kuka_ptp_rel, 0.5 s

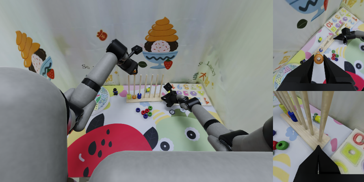R joints -9 13 -11 -67 -7 9 -39, 617 -115 23, 55 58 -60, 73 -69 0, 0. L joints -28 18 -21 -104 -8 73 -48, 625 78 250, 40 -40 -82, -71 -70 -1, 28. Torso joints 690. Base. Camera 64 58 674, 69 1 -72, 1 -100 0

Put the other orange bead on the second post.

L: PTP_REL {A1 0.04, A2 -0.43, A3 0.12, A4 1.67, A5 -0.27, A6 -1.88, A7 0.13}
L: GRIP(0.0)
